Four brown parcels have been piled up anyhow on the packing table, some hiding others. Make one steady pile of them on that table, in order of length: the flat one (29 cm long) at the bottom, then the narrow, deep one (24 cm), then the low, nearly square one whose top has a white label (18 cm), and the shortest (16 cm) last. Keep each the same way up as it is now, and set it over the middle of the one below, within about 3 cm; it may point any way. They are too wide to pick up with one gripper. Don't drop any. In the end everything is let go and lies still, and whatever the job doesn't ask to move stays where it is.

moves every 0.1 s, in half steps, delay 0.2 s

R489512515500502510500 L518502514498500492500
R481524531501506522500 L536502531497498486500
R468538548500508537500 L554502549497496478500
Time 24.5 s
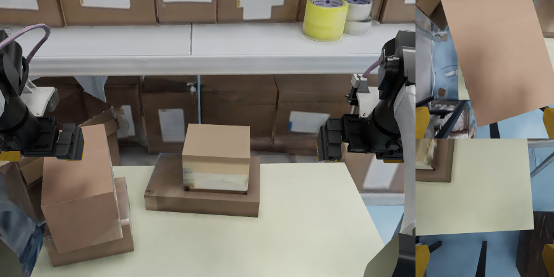C537 R564609381500588547600501497094 L427610384500590544600500500094

R460544565501512547500 L569498560500496471500
R464530556503510540500 L555492545502494473500
R460526557506510542480 L558488548503492470500
R458524559508512545480 L565486553503492469500
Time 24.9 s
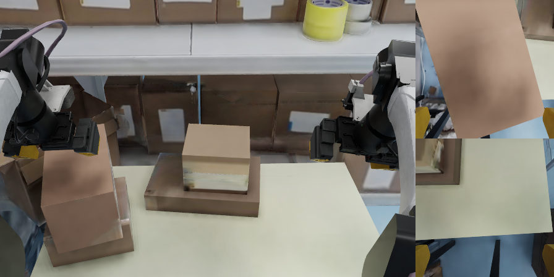C537 R560616387489589544598517492094 L434613391507591540600492500094

R462520550507508539490 L560486548504494472500
R462526556504510544478 L565490551503494470500
R457526561505510548478 L568490554503494469500
R463522552505508540489 L558486546504496472500
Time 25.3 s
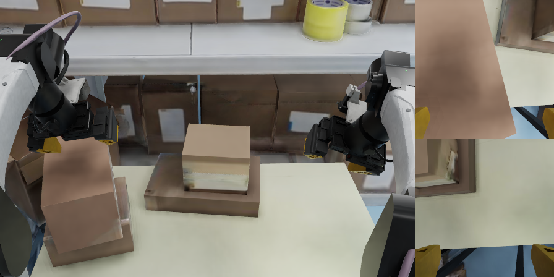C537 R556621393477586546594532487064 L442613397515591539598482504094

R459524555504508544479 L564490553502496471500
R457524561505508548479 L566492557501494467500
R460518550505506540489 L558490548502496471500
R457522555504506544487 L563496551501496469500
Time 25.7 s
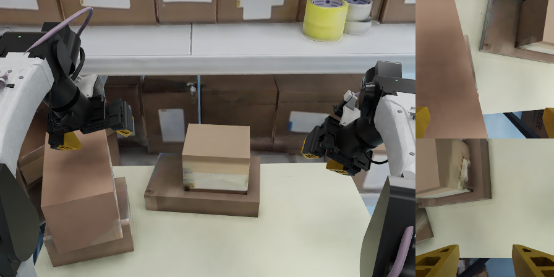C537 R552626400464580548585549482032 L450614405524589539596472506094

R454520560505508548487 L568496554499494467500
R458514549506504542493 L558492546502496471500
R457520553502504545500 L561498552499496469500
R454518558503506549500 L564504555498496466500
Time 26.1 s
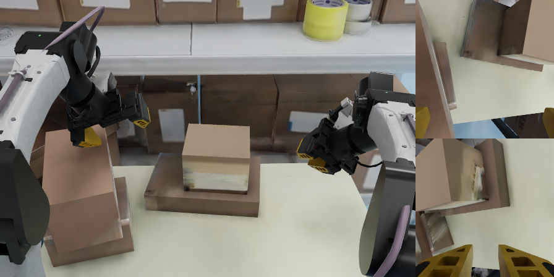C537 R548632408453573549574563478019 L457616412533587538592461509094

R460512548503504540500 L556500547500498471500
R458518551502504545500 L561506552499498467500
R455516555503504549500 L564508557498498466500
R461510546506502542500 L554500549501498469500
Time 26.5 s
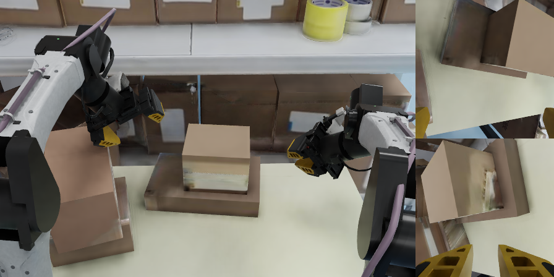C537 R544636414444565551562574474019 L464620418541584536587452513094

R458516549502500545500 L558510554501500467500
R460510550504500546500 L557512552498500466500
R463508545504500542500 L552510549499500469500
R464510539503498538500 L550516546497500470500
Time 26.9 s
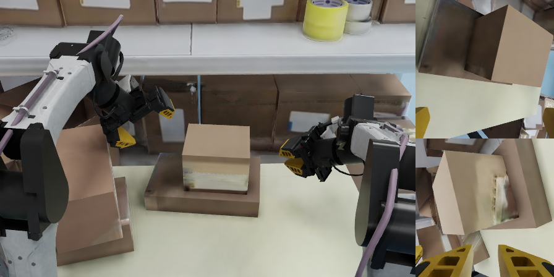C537 R540641422435554554546584472019 L470623426549579536580442516094

R467502534504498534500 L546510541500500471500
R468498532503496532500 L543504537502502473500
R471502525502496528500 L538508532500502475500
R475500516501494524500 L534510523497502480500
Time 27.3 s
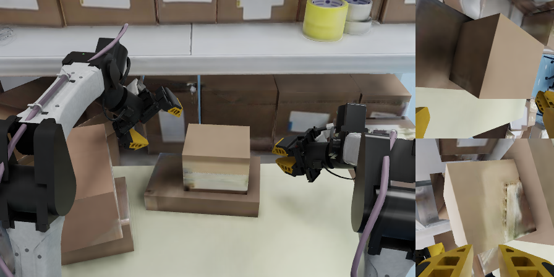C537 R537644427429544555533590470019 L474627432556574536574435518094

R476500512501494520500 L531512518496502482500
R478500509502494518500 L528512514496504484500
R478504509502494518500 L527514512496504484500
R477506507500494518500 L525516513496504484500
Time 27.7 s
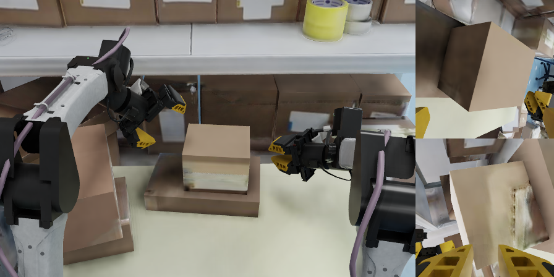C537 R536645430427539556525592470019 L476628435560571537570431519094

R477508507500494516500 L525518513496504484500
R479506505499492515500 L525518511494504485500
R482502502501492512500 L522516507495504487500
R483502498500492510500 L519512504495504489500
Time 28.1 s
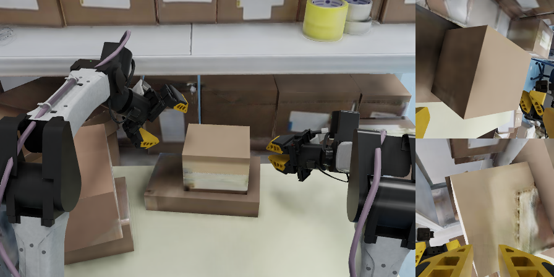C537 R535646432425535556520593470019 L478629437562569537567429519094

R485500497502492508500 L518508500496506491500
R485500495502492508500 L516508498496506493500
R485502495499492506500 L516510498496506493500
R487504495499494506500 L516508498496506493500
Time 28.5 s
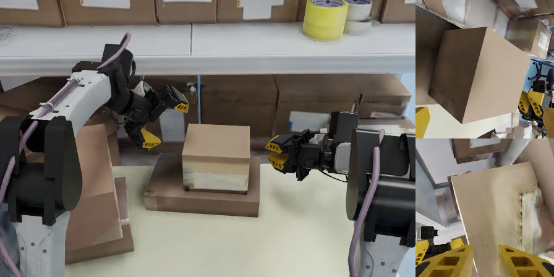C537 R534646432424533556519594470019 L478630437563568537566428520094

R491504496 L514506499499504494500
R497502497 L510504500
L506498501
L502498500
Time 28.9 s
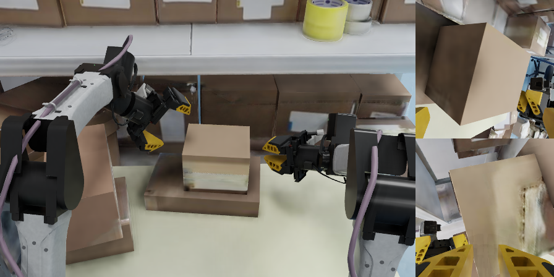C537 R533646432422531554517594471019 L480631437566567535565426519094

hold
hold
hold
hold
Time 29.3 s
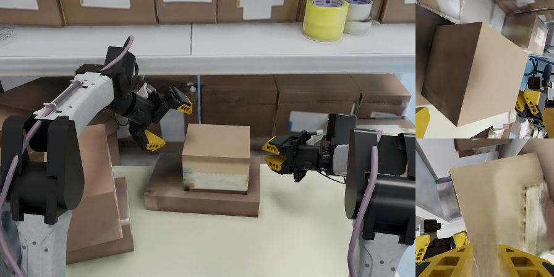C537 R533646432422531554517594471019 L480631437566566535564426519094

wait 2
R493506514498502509500 L510512516498500492500
R486514528496502517500 L520528532494498483500
R480520537496502526500 L531542544493498477500
R474520539497500530500 L534550552492498473500
